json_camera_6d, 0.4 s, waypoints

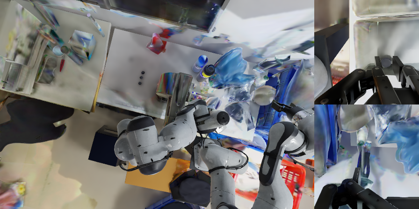R 637 -8 958, 8 -42 91, -98 -18 0, 88. L 318 96 1246, -1 8 100, 18 -98 8, 23. Camera 1326, 0 -8 -100
{"right": {"position": [0.637, -0.008, 0.958], "rotation": [-0.161, 0.892, 0.423, -0.984, -0.179, 0.004], "gripper": 0.088}, "left": {"position": [0.318, 0.096, 1.246], "rotation": [-0.984, -0.179, 0.009, 0.180, -0.980, 0.081], "gripper": 0.023}}

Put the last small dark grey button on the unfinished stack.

{"right": {"position": [0.638, -0.008, 0.958], "rotation": [-0.160, 0.892, 0.423, -0.984, -0.179, 0.005], "gripper": 0.088}, "left": {"position": [0.319, 0.096, 1.251], "rotation": [-0.984, -0.179, 0.013, 0.180, -0.981, 0.079], "gripper": 0.022}}
